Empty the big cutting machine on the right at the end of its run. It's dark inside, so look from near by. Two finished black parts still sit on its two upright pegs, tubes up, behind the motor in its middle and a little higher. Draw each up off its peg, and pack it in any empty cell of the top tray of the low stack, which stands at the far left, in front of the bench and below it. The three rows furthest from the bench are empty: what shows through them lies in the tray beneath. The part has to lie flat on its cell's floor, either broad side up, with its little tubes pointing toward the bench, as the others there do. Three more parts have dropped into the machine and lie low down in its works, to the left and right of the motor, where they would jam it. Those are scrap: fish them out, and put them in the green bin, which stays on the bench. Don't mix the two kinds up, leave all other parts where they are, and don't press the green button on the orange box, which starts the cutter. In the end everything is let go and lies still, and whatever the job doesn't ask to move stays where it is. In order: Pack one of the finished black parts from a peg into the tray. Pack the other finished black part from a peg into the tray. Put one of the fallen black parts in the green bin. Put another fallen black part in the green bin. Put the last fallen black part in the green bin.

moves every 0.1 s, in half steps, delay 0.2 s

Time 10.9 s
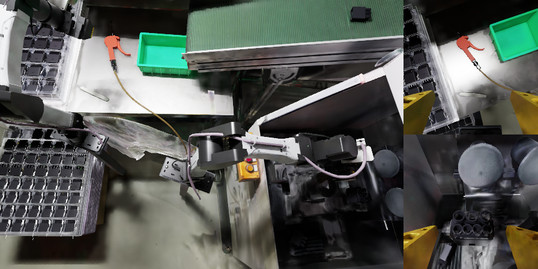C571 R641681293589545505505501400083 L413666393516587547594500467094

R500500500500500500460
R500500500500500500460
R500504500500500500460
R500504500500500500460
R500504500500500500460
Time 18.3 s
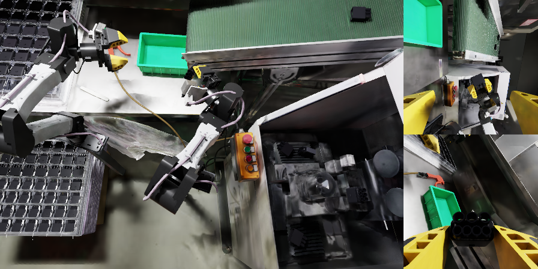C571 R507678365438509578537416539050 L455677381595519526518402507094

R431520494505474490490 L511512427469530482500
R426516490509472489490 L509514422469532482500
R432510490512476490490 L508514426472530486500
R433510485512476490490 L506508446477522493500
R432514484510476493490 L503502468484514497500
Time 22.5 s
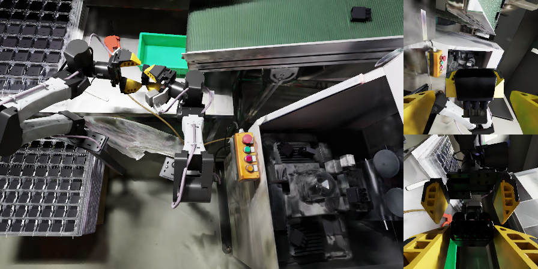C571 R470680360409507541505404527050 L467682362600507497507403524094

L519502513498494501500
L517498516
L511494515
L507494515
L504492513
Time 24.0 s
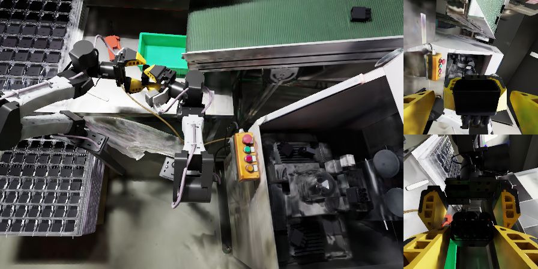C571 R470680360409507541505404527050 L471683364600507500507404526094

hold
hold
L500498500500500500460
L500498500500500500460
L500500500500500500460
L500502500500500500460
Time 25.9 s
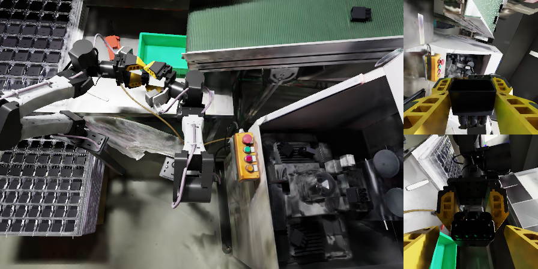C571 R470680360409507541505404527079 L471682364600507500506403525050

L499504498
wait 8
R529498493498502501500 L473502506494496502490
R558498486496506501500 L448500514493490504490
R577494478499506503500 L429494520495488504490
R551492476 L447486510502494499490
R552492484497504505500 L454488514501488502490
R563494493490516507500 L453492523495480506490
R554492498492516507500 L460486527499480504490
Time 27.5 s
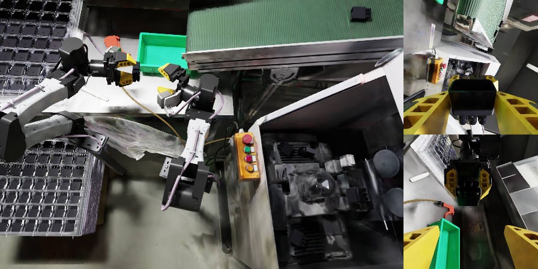C571 R482680359413508548509405531080 L461684367599512509508407535050

R557490501490520509500 L455476531501476504490
R568492504483526514500 L444476536498468507490
R551496501485520511500 L457470530504474505490
R554494498485522513500 L455468529506474506490
R565492499484526516500 L446474527499468509490
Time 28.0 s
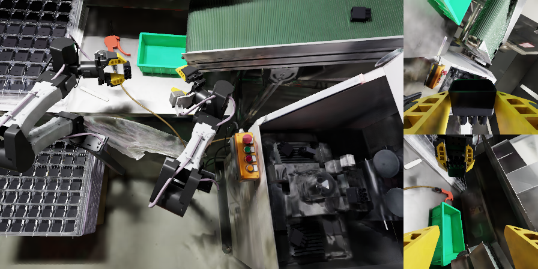C571 R496680359423508563519409536080 L452688371595520524506413549050

R582492495481534521500 L429480528495460510490
R584492493480536523500 L427478527497458511490
R582490487482538524500 L422480526500458513490
R579492484482538524500 L422482524500458515490
R578494480481538527500 L417484524501456516490
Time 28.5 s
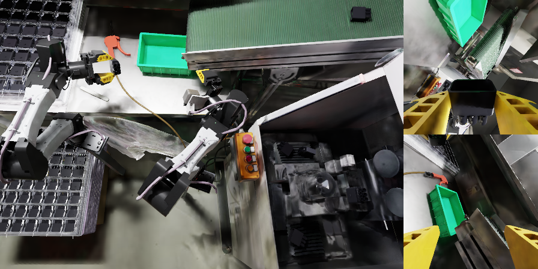C571 R512680359439509579537415538080 L440690374585531543497422562050

R579498477484538528500 L415486522501456516490
R580494475487540525500 L410486522502456518490
R578494469487540527500 L409488518502456520490
R550494480491528519500 L438482515507472517490
R548490479493526519500 L437484513507474517490
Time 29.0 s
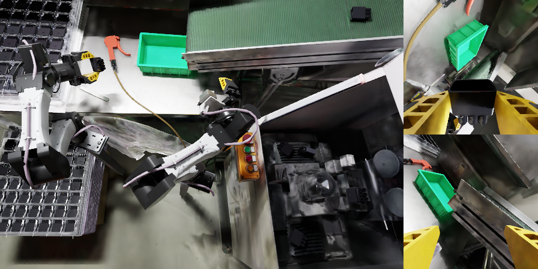C571 R528680354463511592561427533080 L423693377564544563482429568050

R554492473494530521500 L426488511503470518490
R549492476495526518500 L436486510505474515490
R547490475495526518500 L432486509503474518490
R549492470496530520500 L423490507502470518490
R546488473497528516500 L427488508501474516490
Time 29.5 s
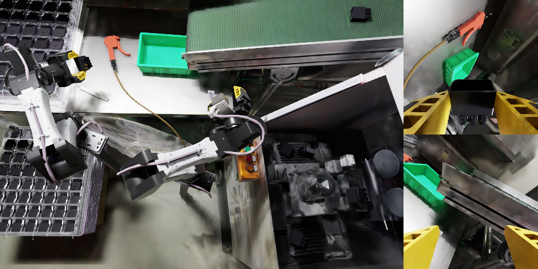C571 R539681349481512597575437522080 L410695378545550574473429565050

R544486472497528518500 L425490502499474517490
R549488470498530520500 L418492498497472518490
R547484471499528517500 L422490497500474519490
R547484471499528517500 L420492491498474520490
R551482467499530517500 L416492484496472520490
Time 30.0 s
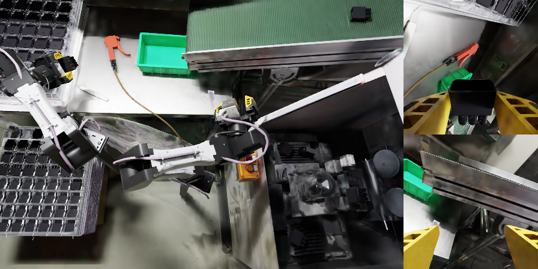C571 R548681342499513599585447508080 L395697378525557578463431562050

R549478468498528515500 L422492485495474518490
R550474466498530515500 L422492478493474519490
R552472465500532515500 L420494471493472517490
R551474467500530513500 L422492470493474517490
R552474465500532515500 L424494463490474516490
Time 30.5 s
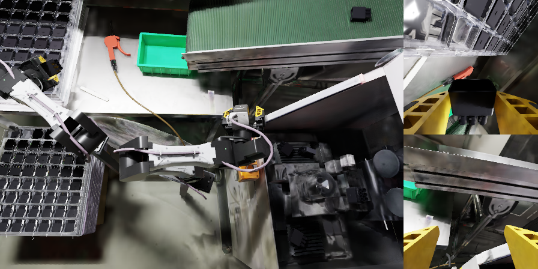C571 R556682336517516597591459491080 L381700374504563577455432558050

R555470460500532515500 L423494455488474516490
R553474461500532515500 L429492455490474516490
R552472459500532515500 L432492450488476516490
R555474456501532516500 L433494441488474514490
R556474457500532515500 L435494441487476512490
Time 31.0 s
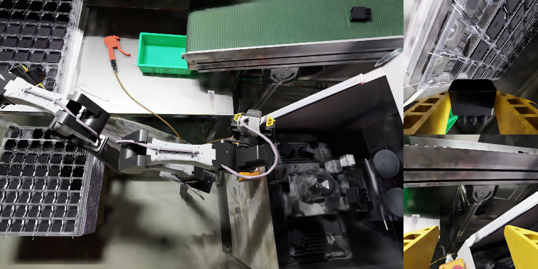C571 R565680328535519592590467473080 L367703365486570570446435553050

R555474456502532514500 L440494435485476513490
R557474453502534514500 L444494429485474511490
R556472451502534514500 L448494428484476509490
R555472449502534514500 L451494425482476510490
R557472447502534514500 L454496420482476508490
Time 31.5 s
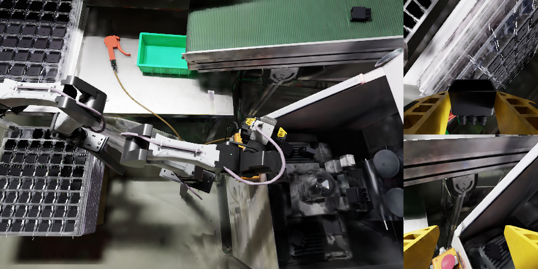C571 R574678320551524583585475454080 L357707352472576559435440546050

R557472447502534514500 L457498417481476506490
R557472447502534512500 L461498414482476503490
R556470445502534512500 L464500413482478503490
R557472442502536512500 L468500410482478502490
R545474455502528508500 L475496432484486503490
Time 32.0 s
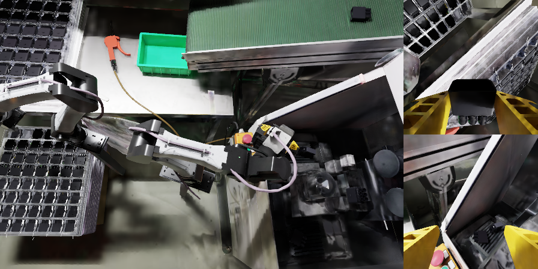C571 R584676311564529571576485437080 L350710336463582544425446538050

R544476453502528508500 L476496430486486502490
R547474448502528508500 L476500422485484500490
R553470442502532508500 L471506408483482499490
R542474453502526506500 L475500426485488500490
R541474451504528505500 L477502426485488500490
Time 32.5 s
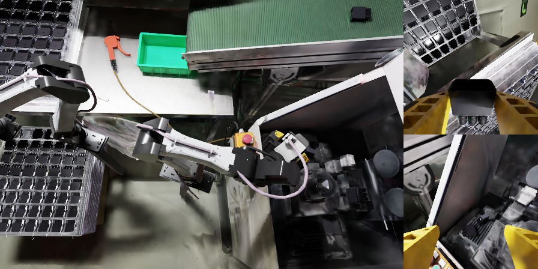C571 R593674301574535557563490423080 L347715321462587531416454529050

R545472444504530505500 L476506417485486498490
R551472434504534507500 L477512405484484497490
R542474445501528504500 L480506422487490498490
R540474446503528503500 L484510423487490498490
R540474441503530503500 L483514417487490498490
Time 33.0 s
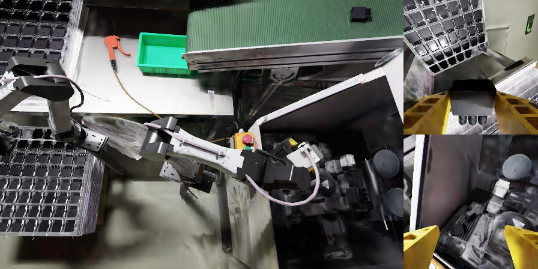C571 R599673293581538546551494414080 L345719308465591522411460523050

R546472431504534505500 L483522407486488494490
R538474442503528503500 L487514424488492495490
R536474441503528503500 L487518424488494495490
R537476436503530503500 L487526418488492495490
R542474426503534503500 L488536409487490493490
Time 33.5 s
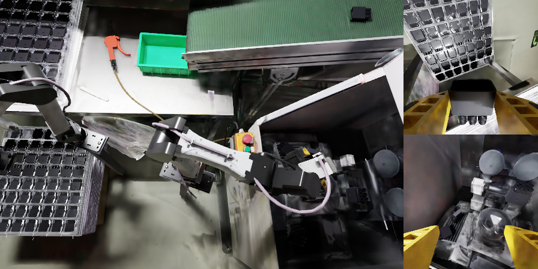C571 R605671283585541532536497407080 L344725296470594516407467518050

R533478439503528503500 L493526429490494495490
R543484443504528501500 L493528429490494495490
R555488441504528501500 L491536423490494495490
R568492435504530501500 L493548416489494493490
R556490445502526499500 L496536434491496492490
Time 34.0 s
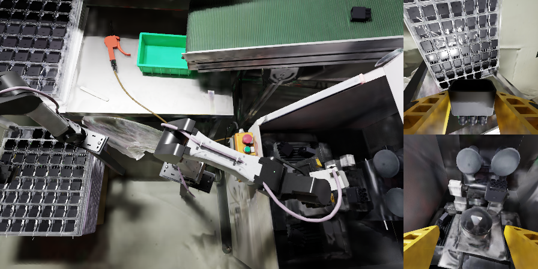C571 R611670274588544519521500402080 L344734284474596511405473513050

R561496460501520497500 L497538436491496492490
R573500471501514496500 L495546430489496493490
R585512478501512497500 L500560425491494492490
R568512489502508499500 L504546440493496492490
R542498495501506497500 L507546441493496492490
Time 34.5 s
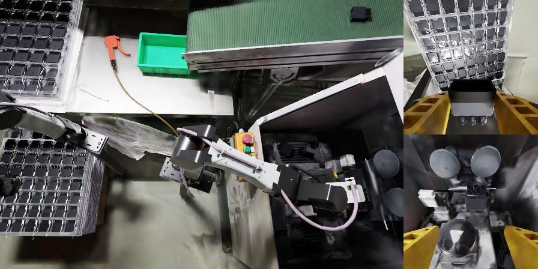C571 R623674265589545508508501400080 L344745274480598507403480510050

R524480497500504494500 L503552436491496492490
R520470498498502492500 L508566432491494492490
R519474500498500492500 L511552446493496492490
R517476501498500494500 L516552451495496491490
R517480501 L514558445493496492490
